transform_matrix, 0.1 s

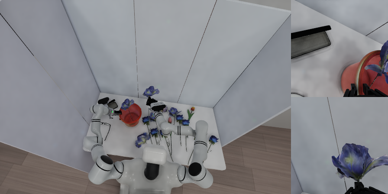R 538 20 334, 89 35 -30, 31 -94 -17, 1. L 473 270 157, 35 -31 -89, 16 -91 38, 21. Camera -92 32 1361, 53 2 -85, 5 -100 1
right matrix: 0.341 0.309 0.888 0.538 -0.061 -0.935 0.348 0.020 0.938 -0.173 -0.300 0.334; gripper: 0.001
left matrix: 0.925 0.159 0.346 0.473 0.272 -0.911 -0.310 0.270 0.266 0.381 -0.885 0.157; gripper: 0.021

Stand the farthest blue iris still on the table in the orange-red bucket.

right matrix: 0.245 0.390 0.888 0.541 -0.062 -0.907 0.415 0.084 0.967 -0.157 -0.198 0.349; gripper: 0.000
left matrix: 0.925 0.159 0.346 0.473 0.272 -0.911 -0.310 0.270 0.266 0.381 -0.886 0.157; gripper: 0.000
